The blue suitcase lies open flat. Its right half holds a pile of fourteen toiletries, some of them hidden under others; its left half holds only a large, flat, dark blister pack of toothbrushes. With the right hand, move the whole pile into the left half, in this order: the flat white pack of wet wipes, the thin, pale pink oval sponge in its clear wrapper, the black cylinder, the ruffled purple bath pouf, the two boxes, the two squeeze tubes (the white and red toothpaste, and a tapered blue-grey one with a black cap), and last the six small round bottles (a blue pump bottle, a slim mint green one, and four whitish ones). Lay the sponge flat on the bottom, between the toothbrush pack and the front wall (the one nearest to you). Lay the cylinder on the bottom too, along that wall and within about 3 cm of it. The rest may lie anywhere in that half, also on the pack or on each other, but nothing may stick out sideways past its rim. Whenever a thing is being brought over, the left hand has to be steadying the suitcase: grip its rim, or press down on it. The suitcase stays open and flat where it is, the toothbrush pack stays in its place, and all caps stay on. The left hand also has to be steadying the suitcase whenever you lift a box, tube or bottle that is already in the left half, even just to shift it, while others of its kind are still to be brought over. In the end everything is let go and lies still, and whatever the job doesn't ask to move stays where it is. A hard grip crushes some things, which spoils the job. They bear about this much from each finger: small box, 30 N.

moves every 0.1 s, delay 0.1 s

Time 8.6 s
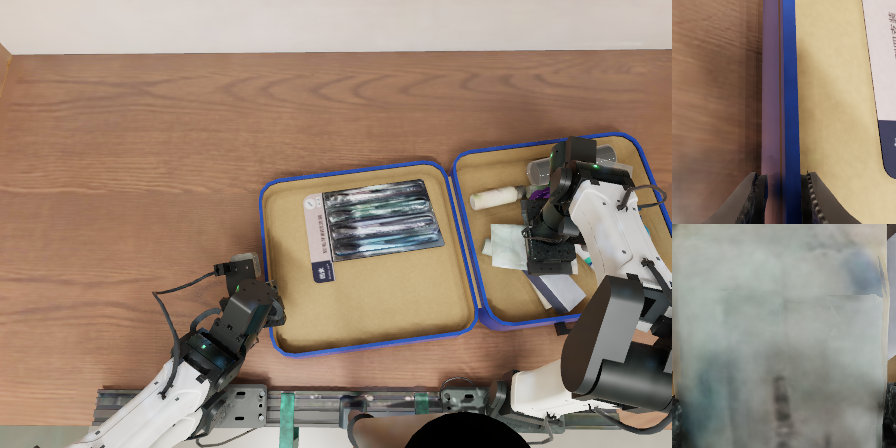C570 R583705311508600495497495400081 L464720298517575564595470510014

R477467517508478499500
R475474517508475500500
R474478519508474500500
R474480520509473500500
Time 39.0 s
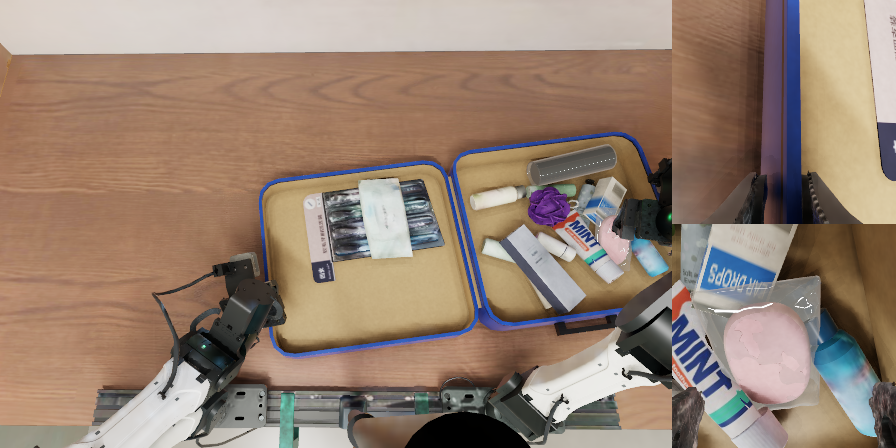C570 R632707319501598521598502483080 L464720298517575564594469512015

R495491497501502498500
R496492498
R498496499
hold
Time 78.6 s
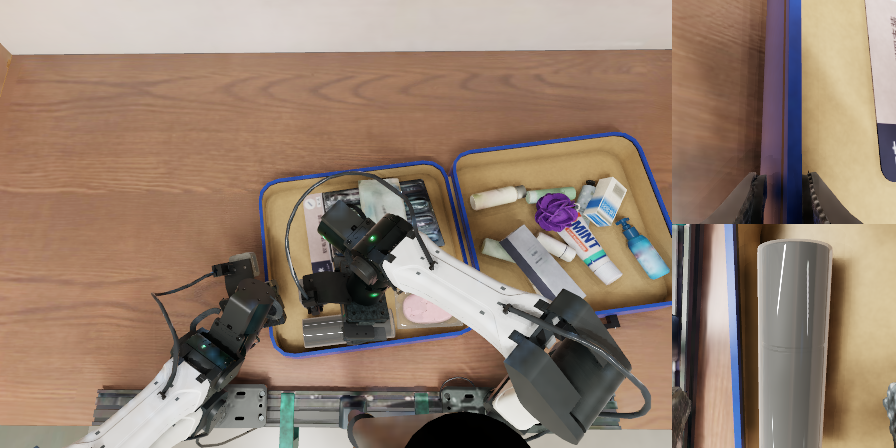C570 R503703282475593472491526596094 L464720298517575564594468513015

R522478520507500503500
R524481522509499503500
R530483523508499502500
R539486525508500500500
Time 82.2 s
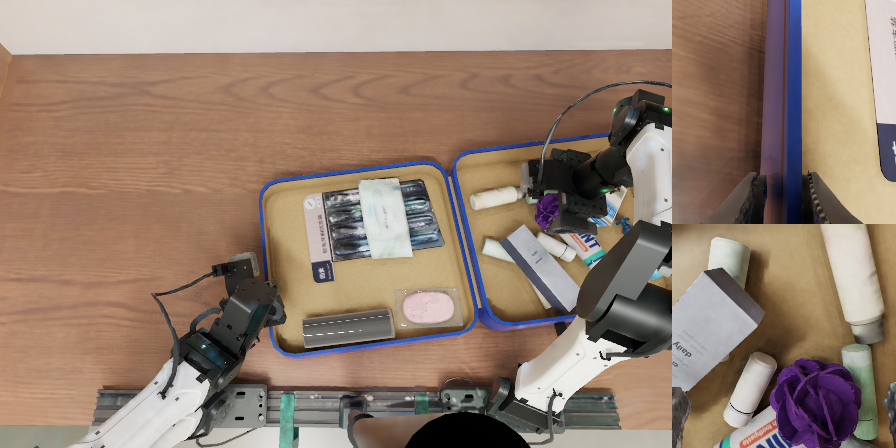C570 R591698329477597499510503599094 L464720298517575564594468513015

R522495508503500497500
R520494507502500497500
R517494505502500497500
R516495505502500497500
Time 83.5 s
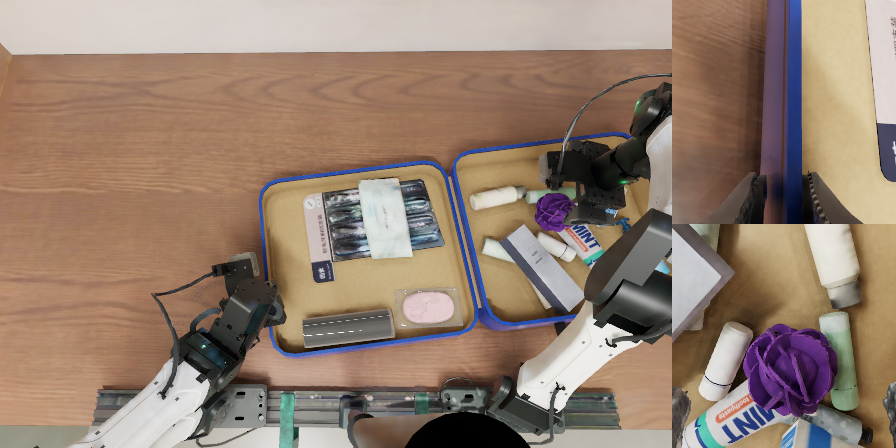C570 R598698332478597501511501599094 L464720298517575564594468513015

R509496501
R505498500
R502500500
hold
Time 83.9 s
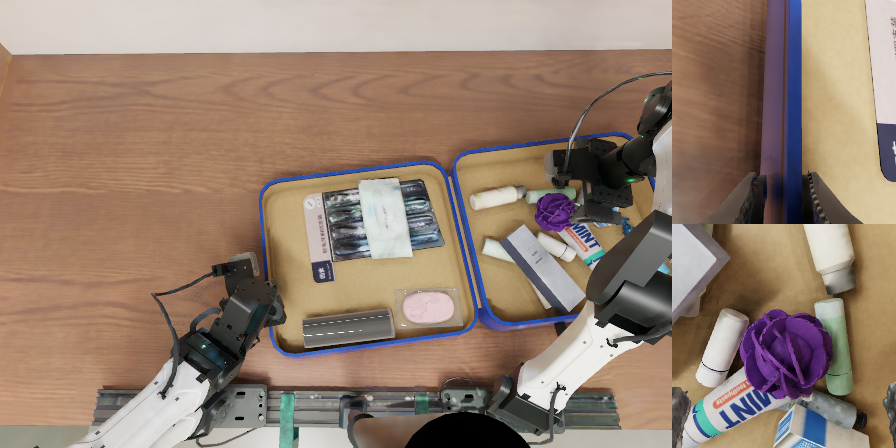C570 R600697332480598502511500599094 L464720298517575564594468513015

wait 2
R501512497498500501500
R502523495497500502500
R502535493496499502500
R500540491495499503500
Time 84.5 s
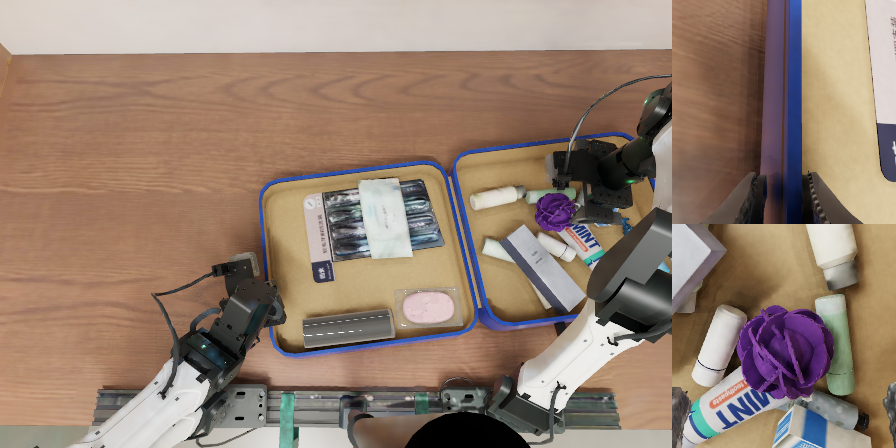C570 R601701333480598502511500599094 L464720298517575564594468513015

R498535490495499503500
R497529492497499502500
R497524495
R497521495499500501500
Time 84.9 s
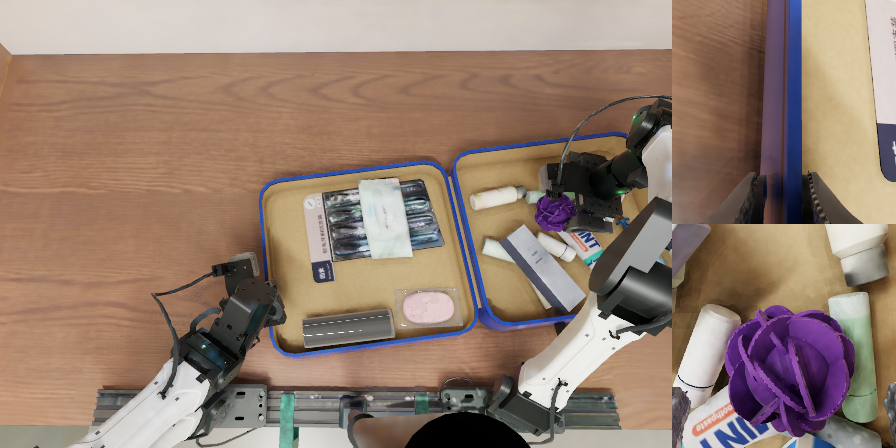C570 R602710332479598500510502599094 L464720298517575564594468513015

R496517494
R496516493
R496515494
R496516494498500501500
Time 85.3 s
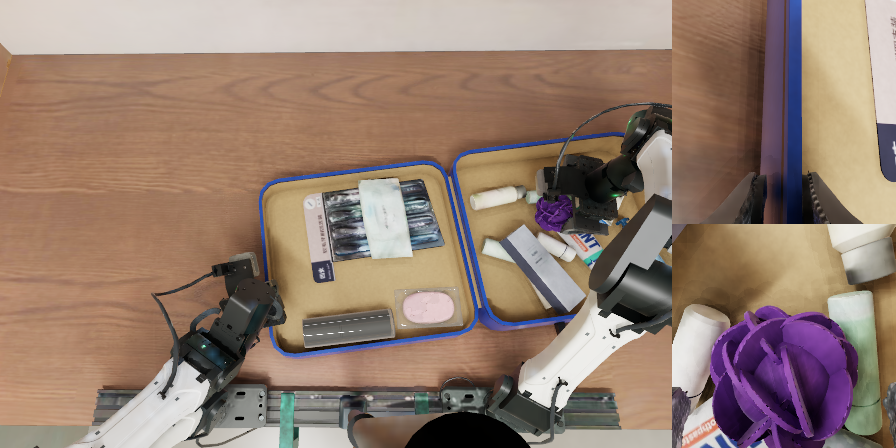C570 R602713333479598501510501600094 L464720298517575564594468513015

R496515493
R496514494
R497515495499500501500
R497513495
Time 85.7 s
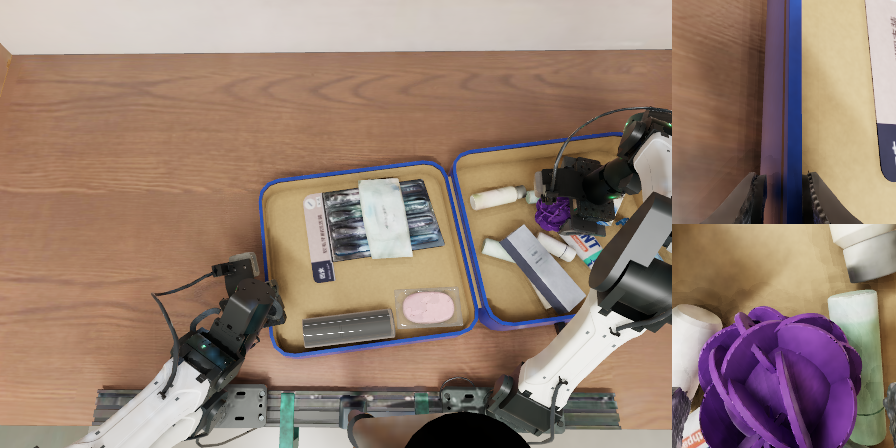C570 R603716333480598502510500600094 L464720298517575564594468513015

R496511493
R495509493
R496508493
R495508493
R495508493498500501494
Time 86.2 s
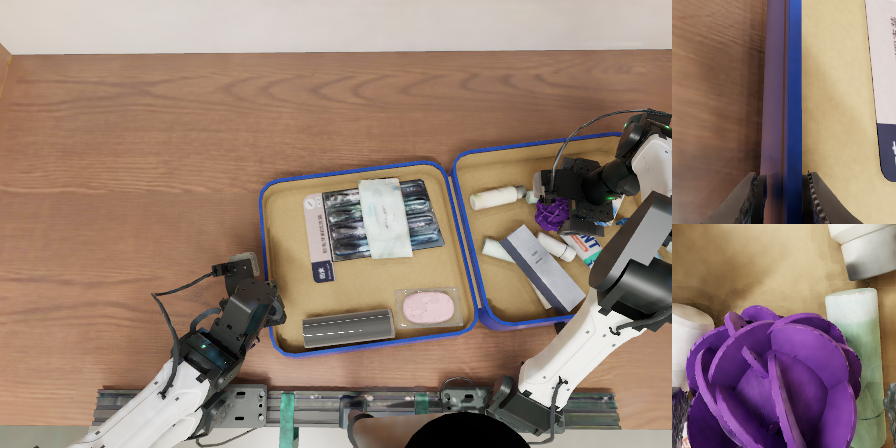C570 R602717333480598502510500600094 L464720298517575564594468513015

R496506495498500501494
R498503497499500501489
R499501499500500500489
R499500499500500500489
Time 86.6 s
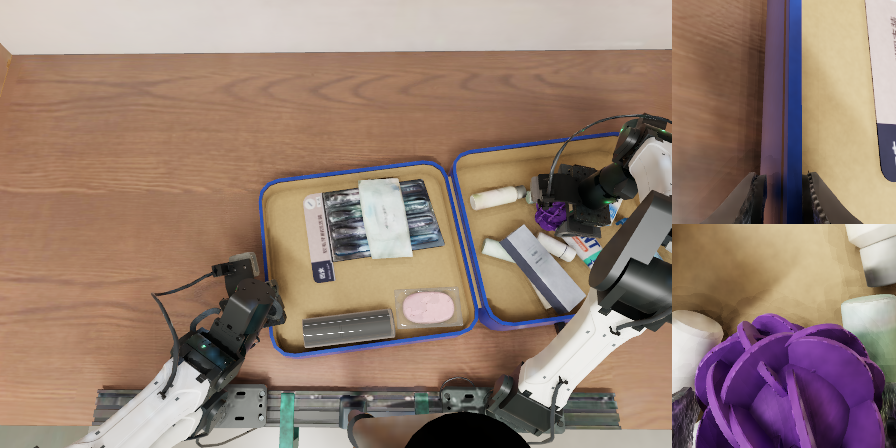C570 R602719332479598500510502600079 L464720298517575564594468513015

R499500500500500500489
R499500500500500500489
R499500500500500500494
R499500500500500500494
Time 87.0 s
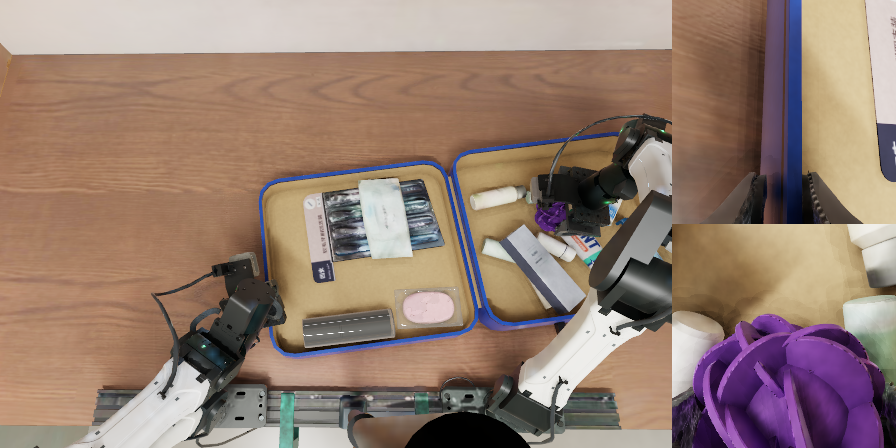C570 R602719332479598500510502600078 L464720298517575564594468513015

R499500500500500500494
R499500500500500500504
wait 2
R501493502501500500500
R503487504502500499500
R504475507504500498500
R505464511505500497500
R507445517508500496500
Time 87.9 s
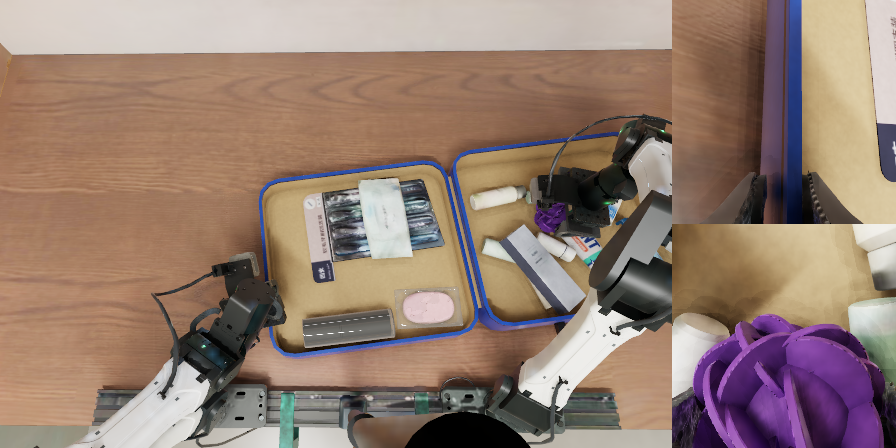C570 R601717330477597498510505599078 L464720298517575564594468513015

R510429524512500494500
R497433517510501495500
R482443508507501497500
R469455500503501499500
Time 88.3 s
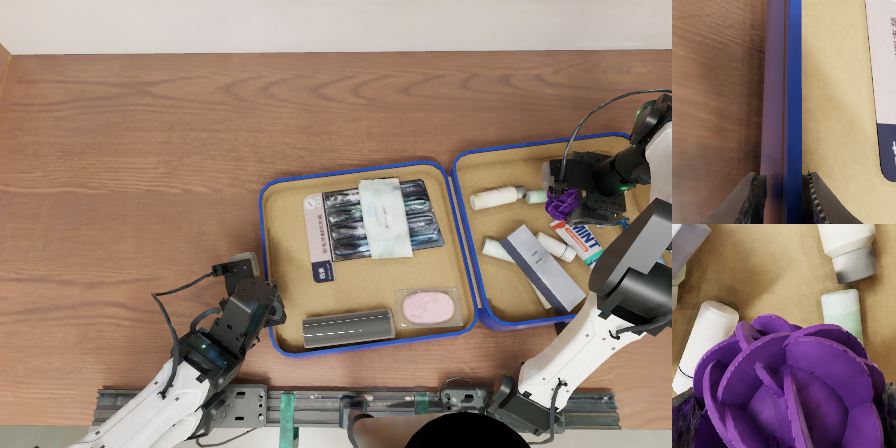C570 R600703332479598500510502599078 L464720298517575564594468513015

R474465503503501499500
R471471503503502499500
R466476501503503500500
R457478498502503501500
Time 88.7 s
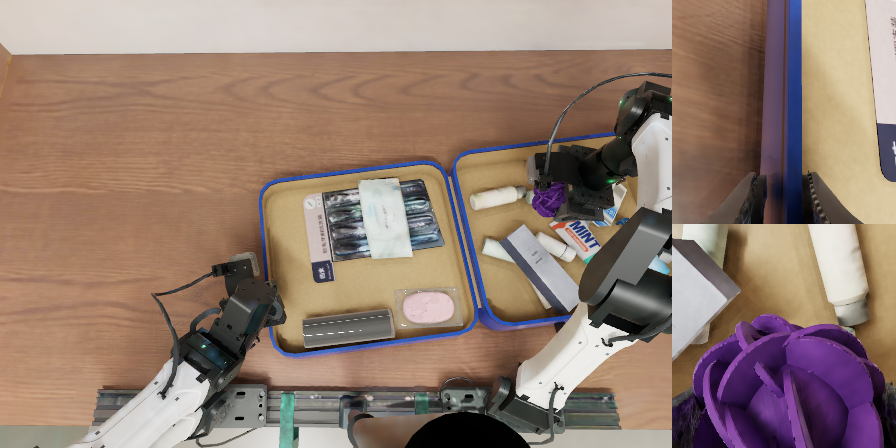C570 R591699332479598498510505599078 L464720298517575564594468513015

R453480498503504501500
R453482501504505501500
R453483502504505502500
R453484504505505502500
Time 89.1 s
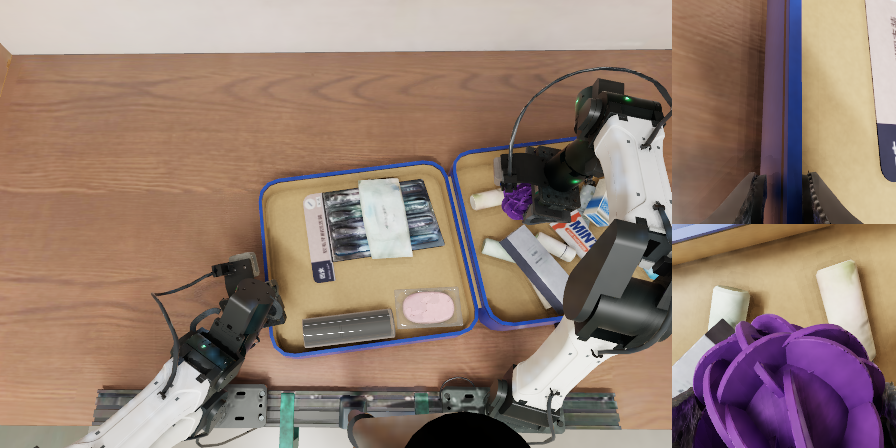C570 R575698330479598496510507599078 L464720298517575564594468513015

R453485506506505502500
R453484506506505502500
R467484504505505503500
R466484503504505503500
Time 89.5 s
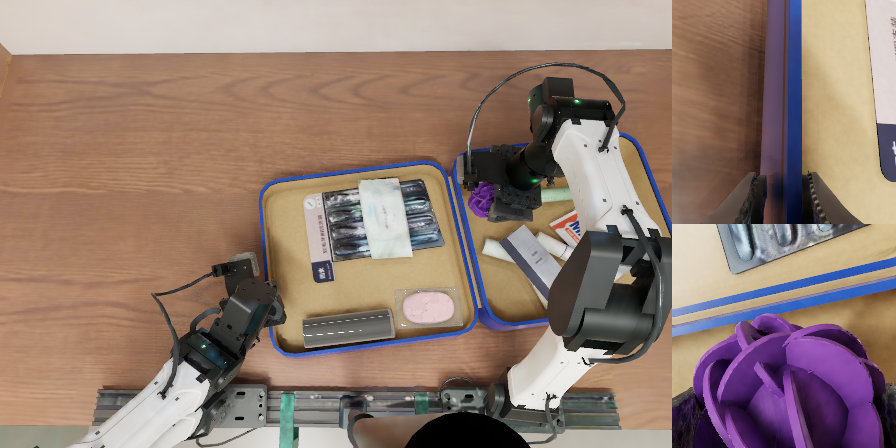C570 R561698331479598498511505599078 L464720298517575564594468513015

R462484504505505503500
R454484504505504503500
R465483502505504503500
R466483503505505503500
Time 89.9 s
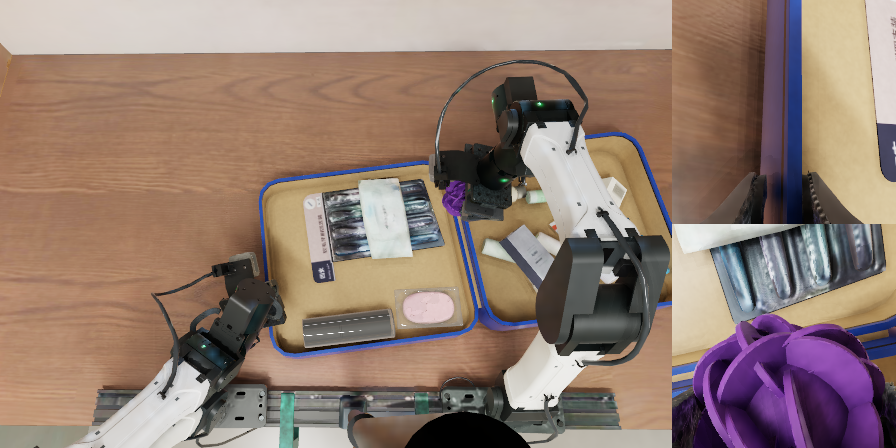C570 R550698332479598499512504599078 L464720298517575564594468513015

R462483503505505503500
R454483503505504503500
R465483502504503503500
R467483504504504503500
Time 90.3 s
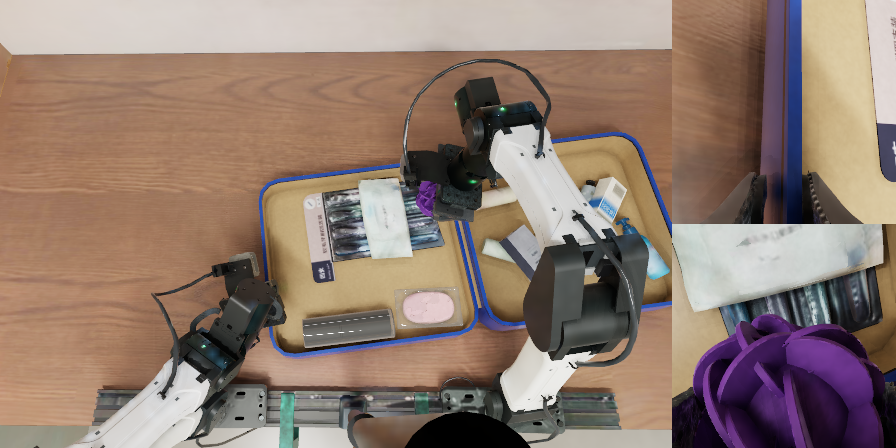C570 R538698332479598500514503599078 L464720298517575564594468513015

R463483507505504504500
R454483509506504504500
R463483510505504503500
R464484511505504503500
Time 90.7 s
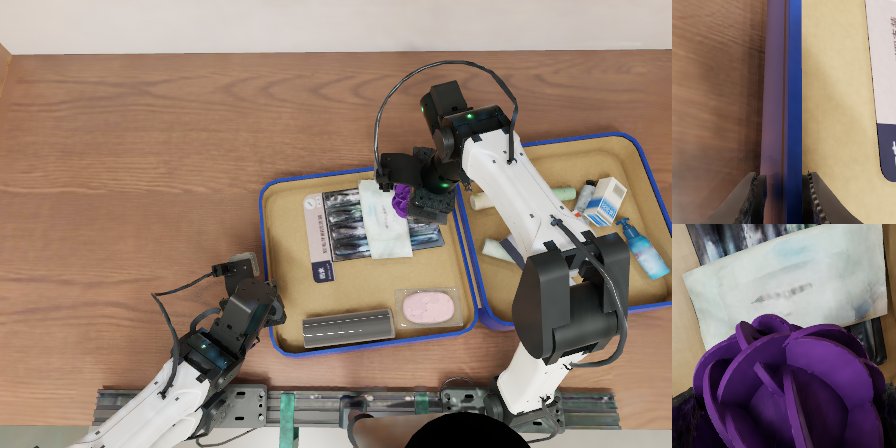C570 R527697331478597502515502599078 L464720298517575564594468513015

R461487512504504503500
R454488512504504503500
R464488511504503503500
R465487511504504503500
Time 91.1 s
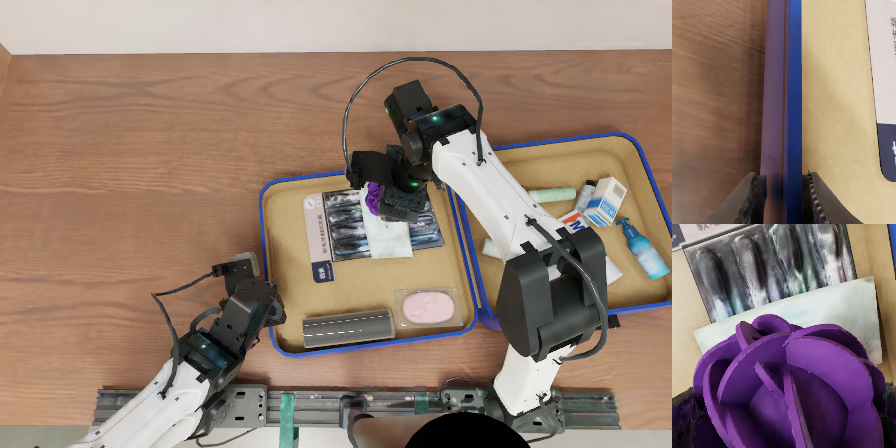C570 R516697332476597503516501599078 L464720298517575564594468513015

R461487512505504502500
R452487513505504503500
R464488510505503503500
R465488511504504503500
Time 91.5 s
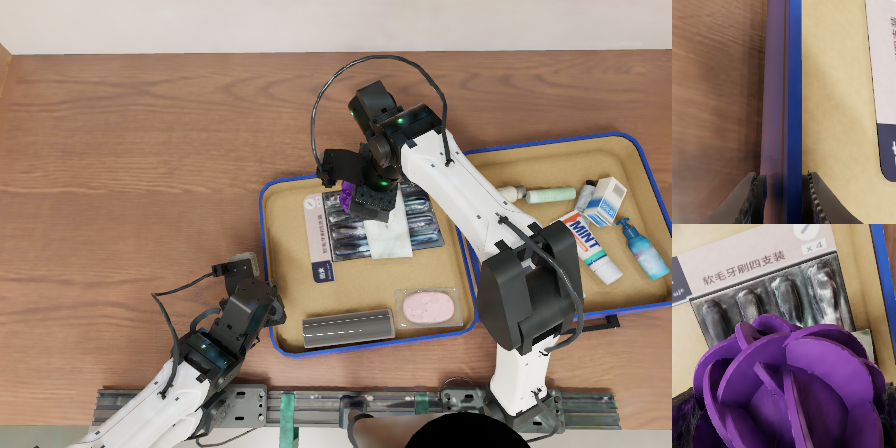C570 R504697332475597504517500598078 L464720298517575564594468513015

R462487511505504502500
R454487512505504503500
R464489507503503502500
R465491507503504502500
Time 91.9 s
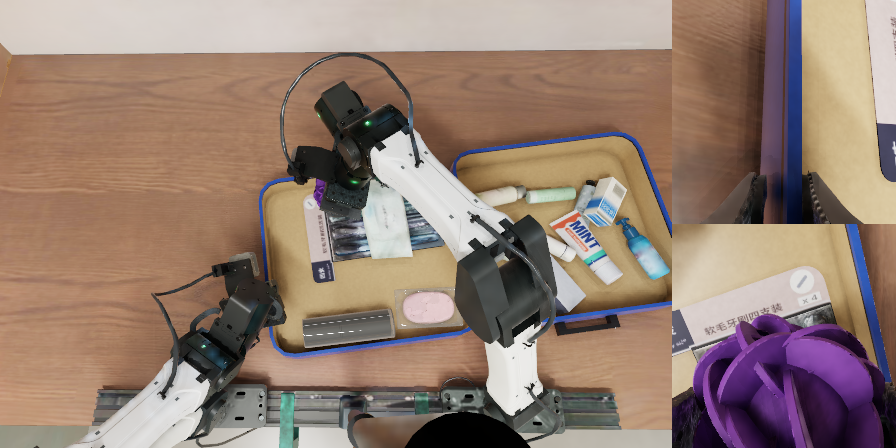C570 R492697334474596507519498598078 L464720298517575564594468513015

R463494508503504502500
R455496508503504502500
R465496505502503502500
R473506503501503500500
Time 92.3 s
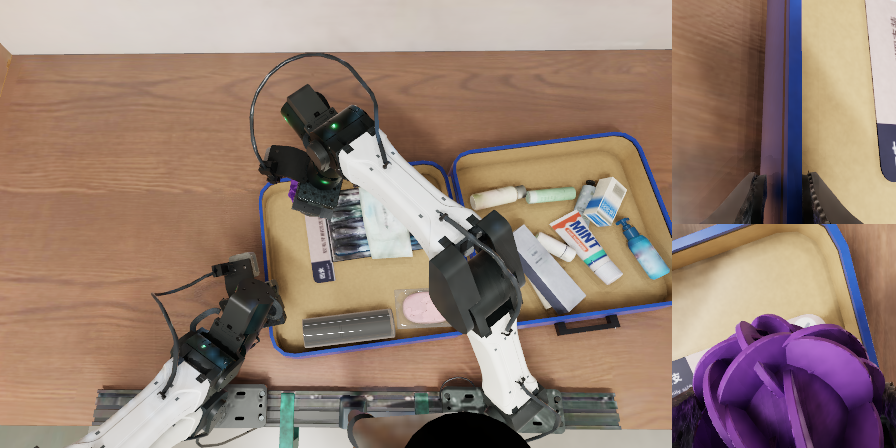C570 R481699335475596507521498598078 L464720298517575564594468513015

R478515504500503498500
R479519505500502498500
R484523503499501497500
R489518503
